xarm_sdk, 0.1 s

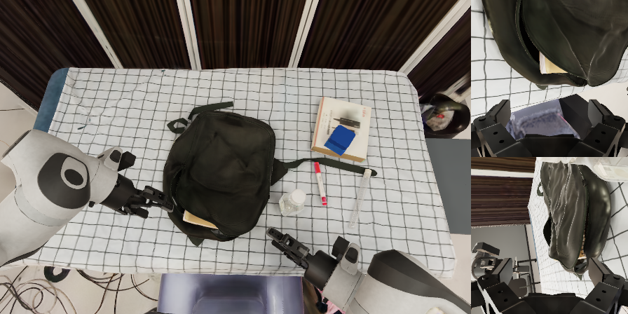R 343 -96 148, 51 80 -31, -18 -25 -95, 85. L 384 201 157, -17 -55 -82, 16 -84 52, 85. Camera 283 -15 835, 36 4 -93, 7 -100 -1
right.set_servo_cartesian([342.9, -96.5, 147.8, -108.1, 0.7, -33.0])
right.set_gripper_position(849)
left.set_servo_cartesian([383.9, 201.2, 156.9, 147.4, 13.3, 2.1])
left.set_gripper_position(849)

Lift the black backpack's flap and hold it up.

right.set_servo_cartesian([333.7, -81.5, 134.9, -106.8, -0.2, -31.5])
left.set_servo_cartesian([383.9, 199.5, 157.1, 147.4, 13.3, 2.1])
